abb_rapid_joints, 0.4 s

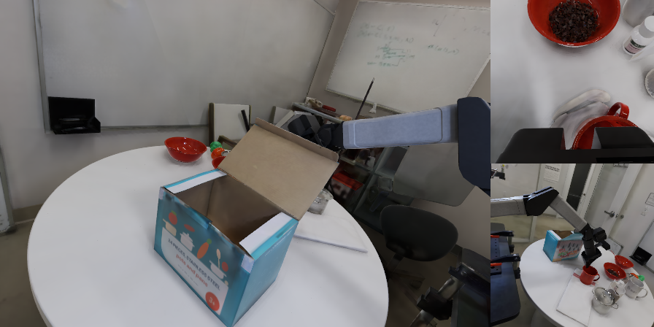R joints -12 161 133 -28 0 -1, 599 -126 80, 54 -11 -83, -19 -98 1, 3. Camera 321 420 419, 56 -72 -40, -70 -68 24
MoveAbsJ [-11.9,161.0,133.1,-28.4,-0.2,-1.3], vmax, fine, tool0;
g_MoveTo 3.5;

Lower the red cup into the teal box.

MoveAbsJ [-12.4,150.3,125.7,-29.5,-1.1,-1.9], vmax, fine, tool0;
g_MoveTo 0.0;
